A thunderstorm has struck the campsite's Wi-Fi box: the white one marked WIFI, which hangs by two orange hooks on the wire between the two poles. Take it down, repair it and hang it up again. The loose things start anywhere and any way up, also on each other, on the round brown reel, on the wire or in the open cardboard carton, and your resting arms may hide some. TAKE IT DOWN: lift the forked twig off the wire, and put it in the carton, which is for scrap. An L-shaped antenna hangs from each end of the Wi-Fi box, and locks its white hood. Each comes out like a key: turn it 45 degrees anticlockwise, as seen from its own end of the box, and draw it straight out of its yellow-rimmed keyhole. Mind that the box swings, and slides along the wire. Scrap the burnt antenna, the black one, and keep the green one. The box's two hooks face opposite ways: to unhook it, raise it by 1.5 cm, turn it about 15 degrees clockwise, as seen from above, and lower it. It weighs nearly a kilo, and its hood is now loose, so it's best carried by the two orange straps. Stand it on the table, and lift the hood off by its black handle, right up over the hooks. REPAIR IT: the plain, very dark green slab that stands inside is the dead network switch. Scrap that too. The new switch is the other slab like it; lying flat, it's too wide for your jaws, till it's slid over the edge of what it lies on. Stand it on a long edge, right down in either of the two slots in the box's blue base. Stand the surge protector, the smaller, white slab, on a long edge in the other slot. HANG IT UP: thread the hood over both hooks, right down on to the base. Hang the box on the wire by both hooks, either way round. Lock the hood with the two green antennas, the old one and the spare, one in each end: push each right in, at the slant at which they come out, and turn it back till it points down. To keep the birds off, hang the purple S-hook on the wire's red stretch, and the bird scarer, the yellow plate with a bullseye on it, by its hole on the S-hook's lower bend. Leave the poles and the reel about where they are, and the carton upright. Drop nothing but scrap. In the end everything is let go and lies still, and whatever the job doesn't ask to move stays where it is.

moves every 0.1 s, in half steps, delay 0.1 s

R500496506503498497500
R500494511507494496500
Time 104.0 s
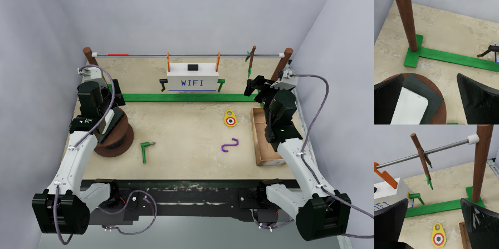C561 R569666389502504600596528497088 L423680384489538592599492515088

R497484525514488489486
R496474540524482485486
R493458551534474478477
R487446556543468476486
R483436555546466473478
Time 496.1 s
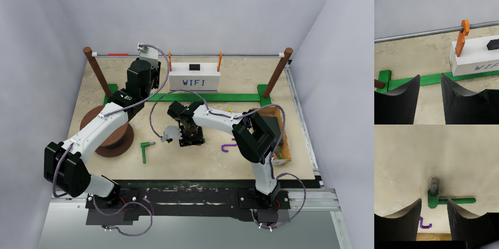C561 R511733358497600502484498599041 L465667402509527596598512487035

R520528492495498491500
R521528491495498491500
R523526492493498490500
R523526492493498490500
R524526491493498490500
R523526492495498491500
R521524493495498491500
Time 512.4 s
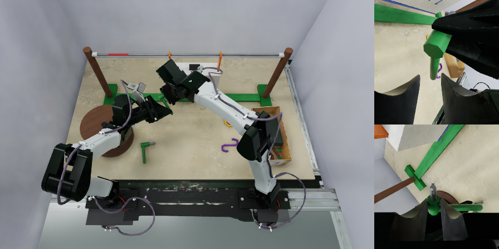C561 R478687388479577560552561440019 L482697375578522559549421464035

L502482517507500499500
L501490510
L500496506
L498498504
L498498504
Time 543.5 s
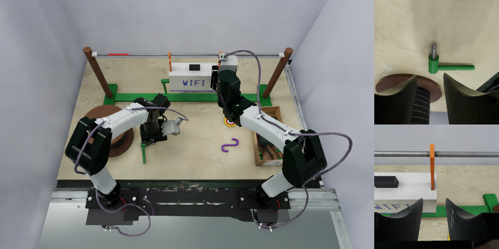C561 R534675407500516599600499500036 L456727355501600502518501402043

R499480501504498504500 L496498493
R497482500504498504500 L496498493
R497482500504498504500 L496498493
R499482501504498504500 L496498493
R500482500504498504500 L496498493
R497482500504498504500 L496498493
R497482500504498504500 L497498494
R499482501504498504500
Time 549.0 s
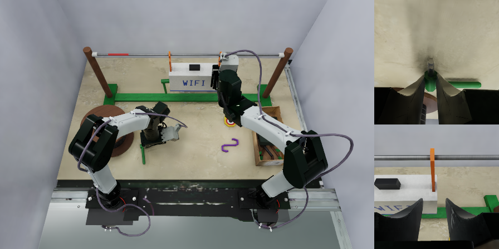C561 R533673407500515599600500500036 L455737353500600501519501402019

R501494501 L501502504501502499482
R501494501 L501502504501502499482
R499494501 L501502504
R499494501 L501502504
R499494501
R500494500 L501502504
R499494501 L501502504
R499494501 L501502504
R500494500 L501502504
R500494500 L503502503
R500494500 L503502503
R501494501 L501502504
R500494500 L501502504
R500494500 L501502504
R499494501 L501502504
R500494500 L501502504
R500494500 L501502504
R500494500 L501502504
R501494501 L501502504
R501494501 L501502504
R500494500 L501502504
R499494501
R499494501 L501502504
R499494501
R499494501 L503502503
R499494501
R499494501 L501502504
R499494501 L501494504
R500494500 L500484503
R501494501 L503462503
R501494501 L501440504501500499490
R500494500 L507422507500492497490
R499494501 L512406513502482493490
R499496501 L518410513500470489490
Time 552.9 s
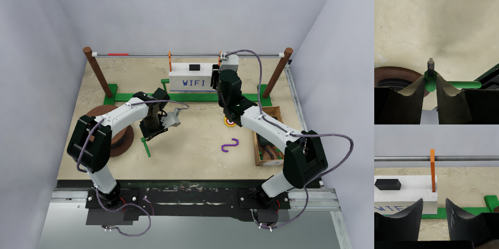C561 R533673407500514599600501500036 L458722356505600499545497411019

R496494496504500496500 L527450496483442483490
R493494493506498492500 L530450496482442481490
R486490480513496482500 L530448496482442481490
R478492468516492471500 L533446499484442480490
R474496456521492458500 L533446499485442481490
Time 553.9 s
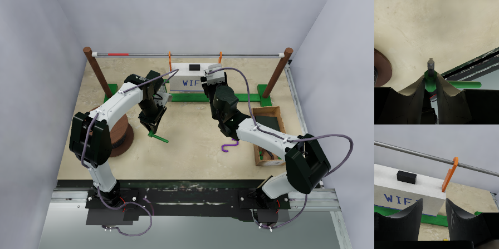C561 R524668397488495599595472510036 L466709357522597494589478459019

R481488451531496446500 L534442504486442480490
R484490452531496446500 L534442506486442480490
R484494452531496446500 L534440506488442478490
R484498452531494446500 L532434508488442478490
R483502453531494446500 L534432509489442477490
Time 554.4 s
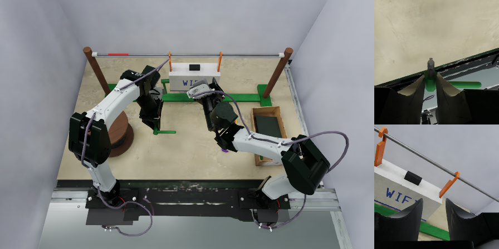C561 R519664388480481596583445507036 L470704358529595494595470493019

R481508454531492446500 L534426509492442477490
R478510454532490447500 L534422509494444476490
R477516456534488446500 L532416511496442476490
R474520456534488446500 L532412514499442476490
R471524455534486443500 L534412515499442476490
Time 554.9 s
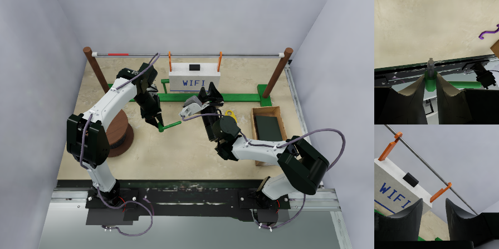C561 R517662381468469590566425498036 L475699358535593496590467527019

R466528455533486441500 L534414515499442476490
R466532455533486441500 L534416518498442474490
R463534455533486441500 L534416518499442476490
R463538455533486441500 L535416516499442476490
R461538454531486440500 L535414516499444476490
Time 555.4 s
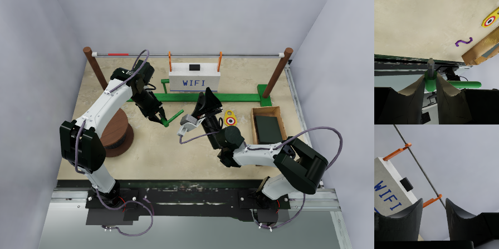C561 R513662373453463580545412485036 L478692360540591504574465558019

R463538452531486440500 L535416516499444476490
R463538455531486440500 L535416514499444476490
R467536457531486443500 L535416514501444477490
R468532467532486444500 L531416515502446479490
R471530475531486448500 L526422516503450480490
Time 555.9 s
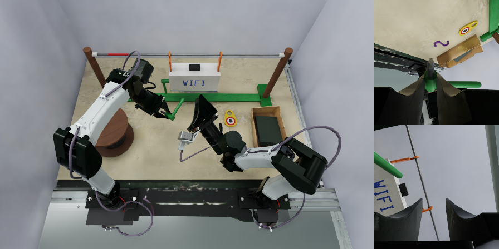C561 R507664367436465569520407471036 L483685362544589512548466581019

R476532487522490457500 L518434516506462483490
R477538497514494465500 L514440514509472486490
R477540502508496470500 L510446513510482488490
R476538506505496473500 L510448510512486489490
R477538514503498475500 L508448509513490490490
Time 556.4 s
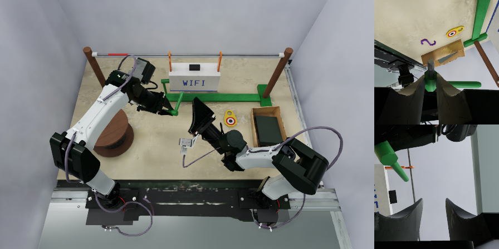C561 R504663364429465561509409459036 L485682363544589516531468589019

R474538516499500479500 L508448506516494490490
R474534519499500482500 L507448504516498490490
R476532518496500484500 L506448506516498490490
R481532515496500484500 L506448506516500490490
R487534512495502486500 L506450506516500490490
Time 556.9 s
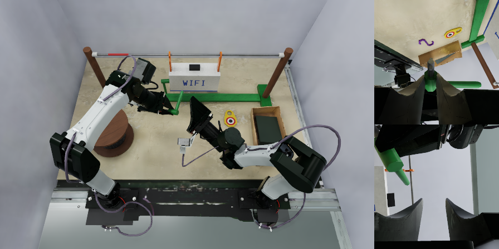C561 R502663366427467559506410457036 L486682363543589517529469591019

R488536511496502487500 L504450504517500492490
R491534511496502487500 L506450503517500492490
R491534511496502487500 L504450504517502492490
R491532511495502489500 L506450503516502490490
R491532511495502489500 L506450503516502490490
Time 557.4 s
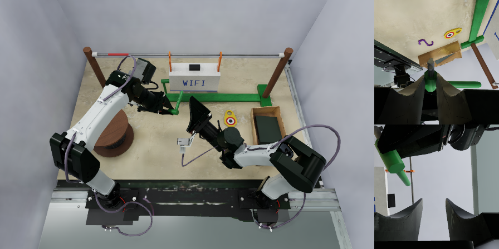C561 R501664366426468559505410458036 L486682363543589517528469591019

R491532511495502489500 L506450503516502490490
R493530510496502490500 L506450503516502490490
R493530510496502490500 L506450503516502490490
R493528510496502490500 L506450503516502490490
R494524508497502491500 L506452503516502490490
R494522508497502491500 L506466503513502493490
R494522508497502491500 L504484502506502497490
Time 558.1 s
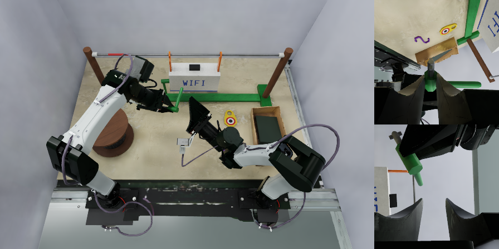C561 R501665366426469560504409458036 L486676364546586523527462588019

R494522508497502491500 L504498502
R494522508497502491500 L504502502
R496522507497502491500 L504504502
R496522507497502491500 L504506502
R496518507497502494500 L504506502
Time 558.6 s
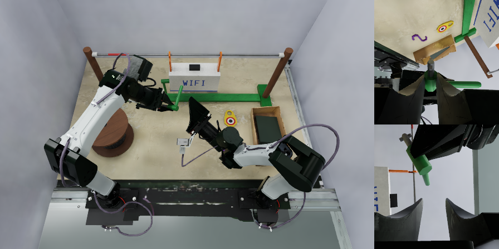C561 R501665366426470560503409458036 L486675364546585524527461588019

R497516506 L504506502
R497514506 L504506502
R497512506 L504506502
R498510504 L504506502
R498510504 L501506501
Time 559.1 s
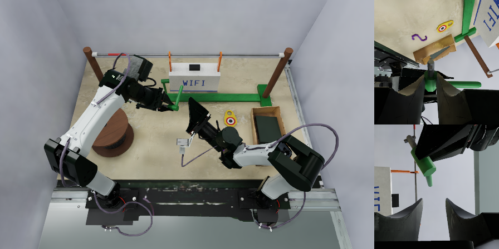C561 R500666366425471560502409459036 L486674364547585524527460588019

R498510504 L501506501
R498510504 L501508501
R498510504 L501508501
R498510504 L501508501
R498508504 L501508501
R500504503 L501508501
L501508501
L501508501
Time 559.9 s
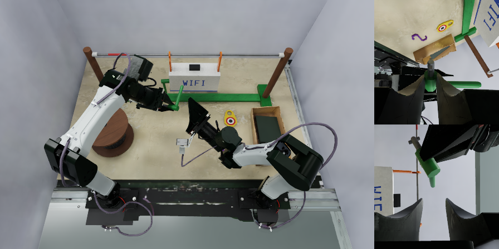C561 R500667367425472560501409459036 L486675364546585524527461588019

L501506501
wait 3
R494502506
R490500512
R480498522
R475496526
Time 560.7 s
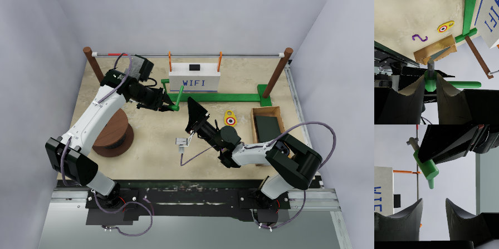C561 R499667369426472561501409459036 L486675364546586523528461588019

R474496525500500503500
R477498519
R481500515
R484494512
R486492511
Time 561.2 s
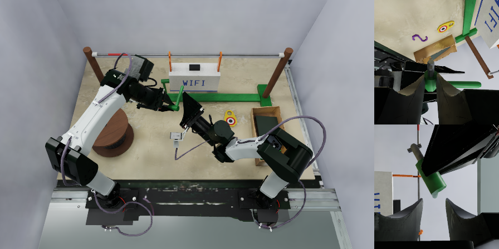C561 R495667373426472561501409459036 L486675364546586523528461588019

R487494510
R487498510
R487500510
R489502505
R493504501
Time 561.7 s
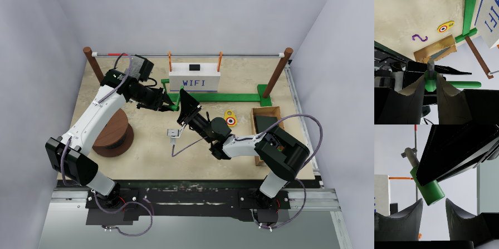C561 R492665375426471561501409458036 L486675364546586523528461588019

R497504500
R497504500
R497504500
R497504500
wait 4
R499500499499498501464
R499500499499498501464
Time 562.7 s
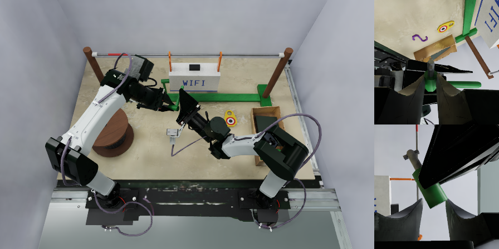C561 R492666375426472561501409459024 L486675364546586523528461588019

R499500499499498501477
R499502499499500501490
R499502499500500500490
R500502500500500500490
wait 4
L499500499499500499521
L499500499499500499521
L499498499499500499519
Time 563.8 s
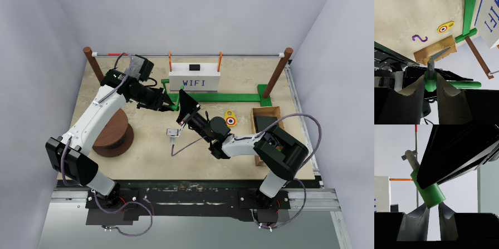C561 R492665376426471561501409459012 L486676364546586523528461588037

hold
R499500496
R499500496
hold
L497492497
L494486494
L485470490
L476452484
L471444487506502503500
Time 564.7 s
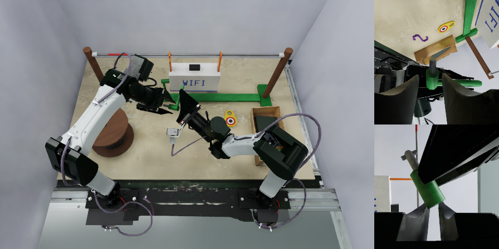C561 R492665376426471561502409459012 L485673364546586523528462588039

L470446492511504509500
R511508506494500503490 L472470505518506522500
R524514510490498504490 L473488518525508532500
R546528522481496507490 L477508531527508537500
R566540531474494511490 L478518538529506542500
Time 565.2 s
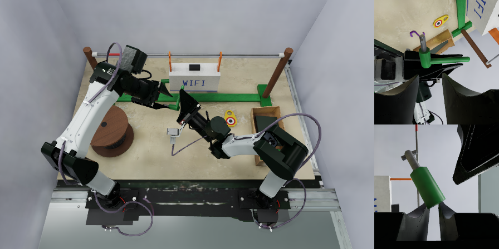C561 R494667377426472561502408461012 L484665364544585530534453582039

R571538529473494515490 L481518535526506539500
R573528524471490519490 L479510536529504536500
R570518519473488523490 L479506539530504535500
R574516520474488525490 L481504541532504533500
R558506511480488522490 L485500539528502529500
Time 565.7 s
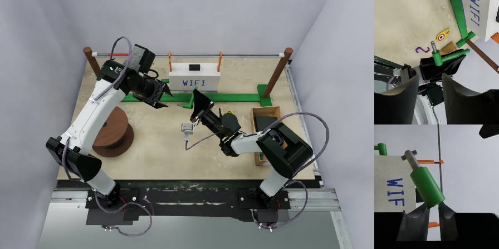C561 R509678386428481566507402480012 L483668367532587537548451573039

R555510511480488522490 L485498542529502528500
R556510510477486522490 L485496545530502529500
R568516516475486523490 L485496545535502531500
R559512513480490519490 L486496541530500526500
R552514511480488519490 L486496544530500526500
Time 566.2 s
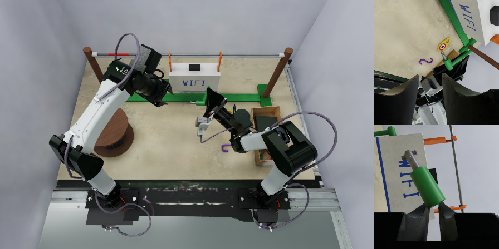C561 R522684392428485568517402495012 L483669371524585546558449564039

R549522514477486519490 L482498545530500529500
R557534523473486521490 L482502548532502530500
R549534520474490516490 L483504541526500528500
R540536525474488516490 L483506541528500529500
R537528531476488518490 L482510542528500532500
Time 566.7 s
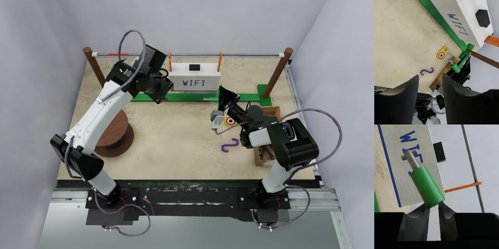C561 R533690398428488568525404510012 L483668376519580556565447554039

R546532545471488519490 L483512543529500533500
R541520541478492518490 L483508541525498529500
R536516540478492518490 L482506542528498529500
R533524543477490516490 L481506543529498530500
R540528556473490518490 L482506545530500532500
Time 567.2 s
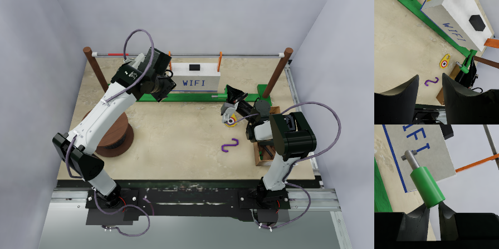C561 R541696406426491566533409524012 L483670380513576564574450545039

R538528549476494515490 L482500539528498529500
R539534546473494515490 L483494541529498528500
R536538543468492516490 L481496541530498529500
R544544555466492516490 L482500542532500530500
R541540546469494513490 L481498538529498528500
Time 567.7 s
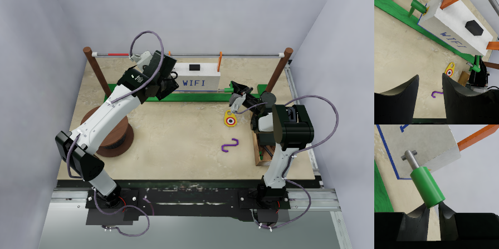C561 R550701417425493566539415536012 L484672384507569572582455535039

R541544546467494515490 L481488538532498528500
R537548548464492518490 L481480541535498528500
R543550556463492519490 L481482541536498529500
R538552555461494517490 L479480545543500534500
R526550547463494516490 L479476550549502537500
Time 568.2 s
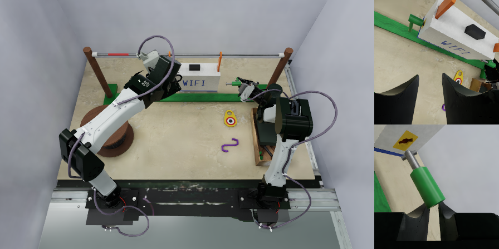C561 R560708428425497566545425549012 L484675389503561580590464524039

R501536527470494512490 L479470553553504538500
R488526514477496511490 L480458555556504538500
R487518501483496508490 L480448555560504537500
R490512501489498505490 L482444553560504537500
R490510501490498504490 L482444553559504535500
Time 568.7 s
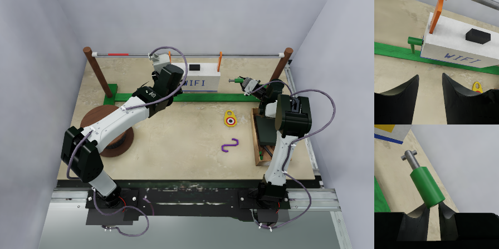C561 R561712432424500565548433556012 L484680397501542591598483506039

R490506501491498503490 L483440555559502533500
R490506501494498503490 L482440542546498522500
R493504501494498503490 L481448541536494515500
R493502501494498503490 L481458538528492509500
R493502501494498503490 L479476536521490508500
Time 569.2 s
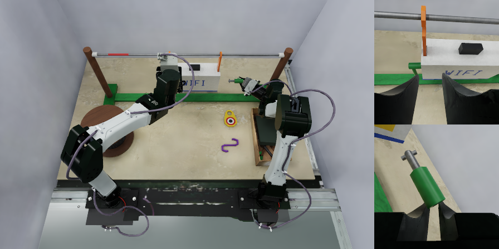C561 R561713432424501565548433557012 L485674403505521598600496495039

R493502501494498503490 L478492535515490507500
R493502501494498503490 L478498529511490506500
R493502501494498503490 L478498526508490503500
R493502501 L480498525507492502500
R493502501 L481498526506492500500
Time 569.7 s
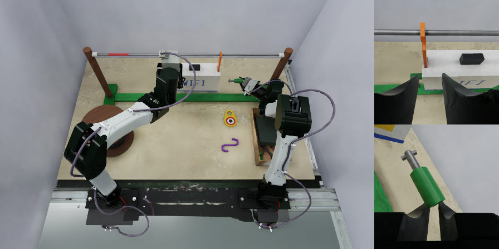C561 R561713432424501565549435558012 L484673408504517599600500496039

R494502500 L482496522506492500500
L485492517507492499500
L487486512507492499500
L486482511507492496500
L486484511506490497500
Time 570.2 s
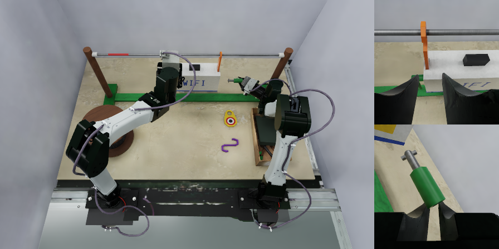C561 R560713432424502565549436559012 L484675409504517598600502496039

L486484511506490497500
L486484511506490497500
L486484511507492496500
L486482511507492496500
L486482511507492496500
L484482510507490496500
L484482510507490496500
L484484510506490497500
L484484510506490497500
L484484510506492497500
L484484510506492497500
L484484510506492497500
L484484510506490497500
L484484510506490497500
L486484508506492497500
L487484510506492497500
L487484510506492497500
L487484510506492497500
L487484510506492497500
L487484510507492496500
L488484508506492497500
L491486505506494497500
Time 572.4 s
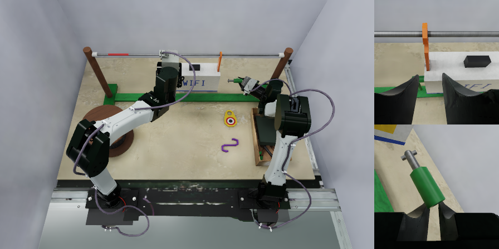C561 R560713432424502565549436559012 L483674410503516599600501497039

L493490504503494497500
L493490501503494497500
L493492501
L493492501
R497498500 L491490508
R494500500 L490488515501494499500
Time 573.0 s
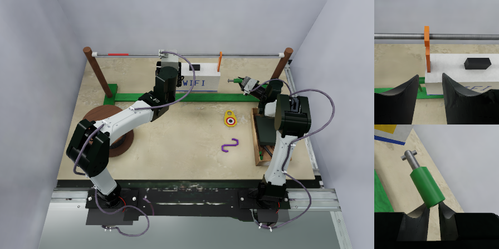C561 R560713432424502565549436559012 L483674410502515599600501497039

R486500500 L488488531503494497500
R480500500500500503490 L485492542500494497500
R475500499 L488502548
R475502499 L493508545
R480502500498502504490 L501512533
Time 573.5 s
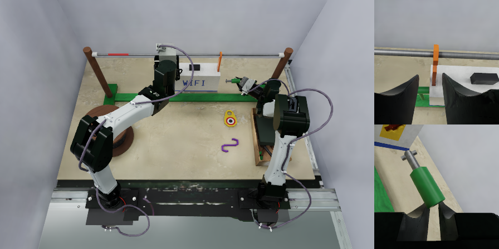C561 R556713431422501562547435560012 L480672418497513599600500503039

R483504502497504506490 L505516523
R484506501497506506490 L508514517
R486506502497506506490 L508510514
R486506502497506506490 L507506510
R487506501497506506490 L507504507
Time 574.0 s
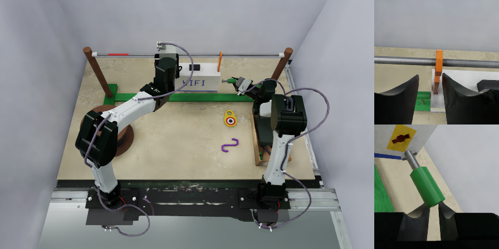C561 R551713431421499561547436560012 L480676422497515599600501503039

R490506501496506504490 L506498506
R493506501496506504490 L506498506
R494504500496506504490 L506500503
R499504501497506503490 L506500503
R501506501497506503490 L504498502
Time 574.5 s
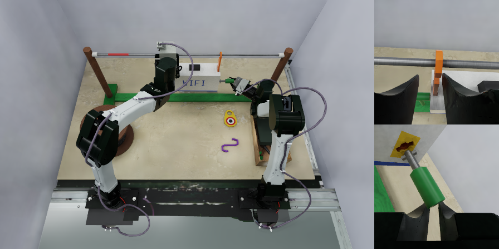C561 R549713431421499561548437561012 L480676422498515599600500502039

R503506500497506503490 L504498502
R503506500497506503490 L504500502
R503506500497506503490 L504500502
R503506500497506503490 L504500502
R503508500496506501490 L504500502
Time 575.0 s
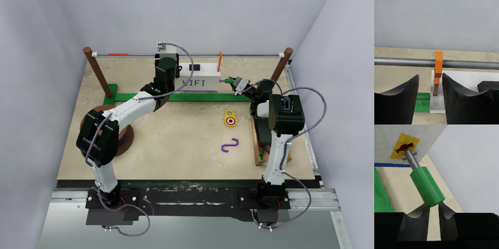C561 R549713432421498561548437560012 L480676422498515599600500502039

R503508500496506501490 L504500502
R503508500496506501490 L504500502
R504508499496506501490
R504508499496506501490
R504508499496506501490
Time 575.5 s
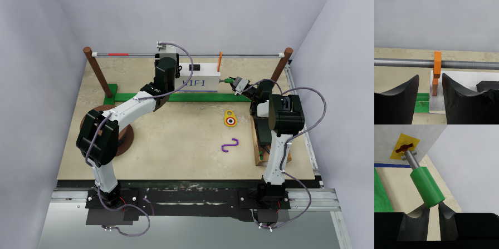C561 R549713432421498562549437560012 L480676422499515599600500501039

R504508499496506501490
R504508499496506501490
R504508499496506501490
R503508497
R500504497
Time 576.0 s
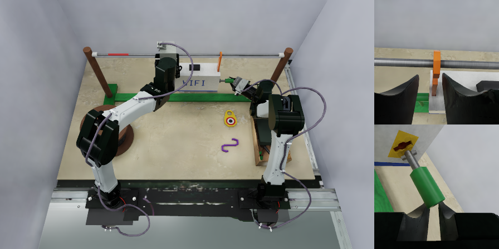C561 R549713432423499563550438560012 L481676423499515599600500501039

hold
hold
hold
hold
hold
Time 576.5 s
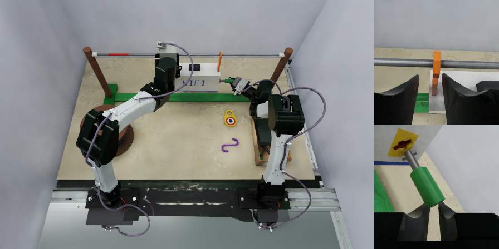C561 R549714432423499564551438560012 L481676423499515599600500501039

hold
hold
R500496500
R500496500
R500496500 L500498500500500500461
R500496500 L500500500500500500461
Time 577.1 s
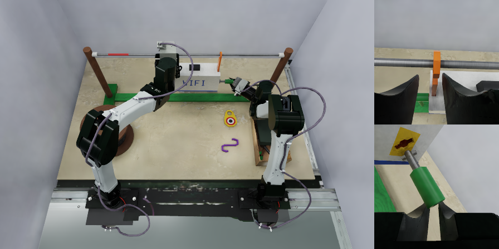C561 R549714431423499564551439560012 L481676423499515599600500501025

R500496500 L500500500500500500475
R500496500 L494500500500496500495
R500496500 L494500500500496500494
R500496500 L494500500500496500494
L494500500
R500496500 L494500500
L494500500
L494500500
L494500500
L494500500
L494500500
R500496500 L494500500
L494500500
L494500500
L496500498
L496500498
L496500498
L496500498
L496500498
L496500498
L496502498
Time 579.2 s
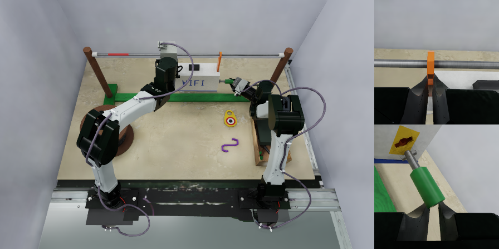C561 R549714431423499564551438560012 L482676423500515599600500500006

L496500498
R501496501 L496500498
R501496501503502500490 L496500498
R503496503 L496502498
R503496503503504500490 L496500498
R501498504
hold
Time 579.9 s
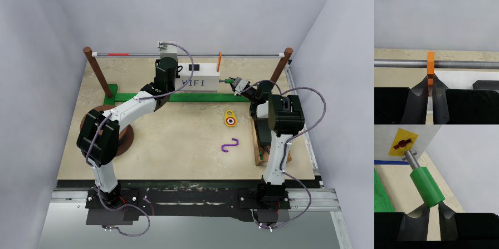C561 R549713432423498564551438559012 L481676423500515599600500500006

hold
hold
hold
hold
hold
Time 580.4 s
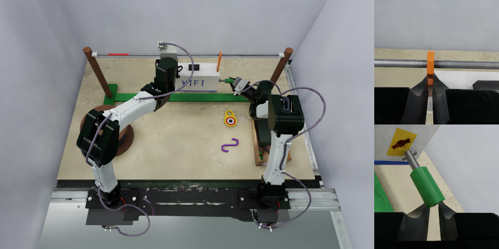C561 R549713432424498565552438559012 L481676423500514599600500500006

hold
hold
hold
hold
hold
R499500499
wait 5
R496502498
R490502498501498499490
R486500497
R482500495
